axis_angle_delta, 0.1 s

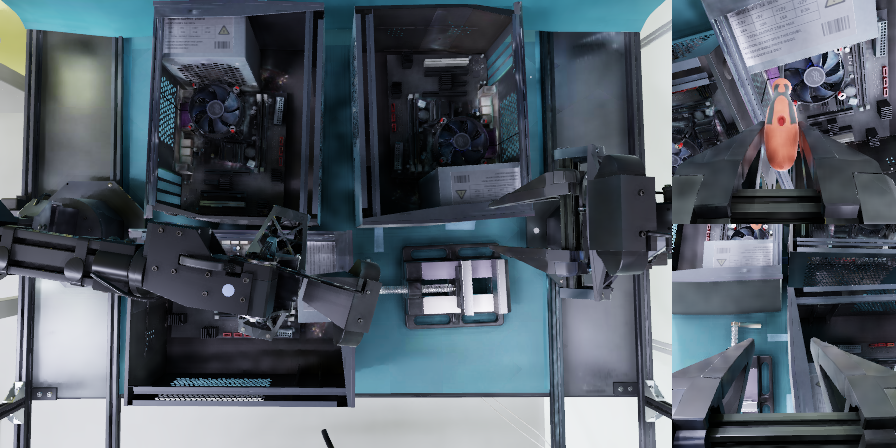R -1 -186 357, 0 71 -70, 100 0 -1, 42. L -49 82 256, 4 2 -100, -96 28 -4, 22. Camera -19 14 830, 5 -2 -100, -1 -100 2

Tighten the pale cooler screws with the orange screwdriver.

right position: 0.0 0.0 0.0; rotation: -0.85 -0.19 0.50 0.2; gripper: 4.2
left position: -0.3 0.0 0.5; rotation: -0.07 0.02 1.00 29.5; gripper: 0.0
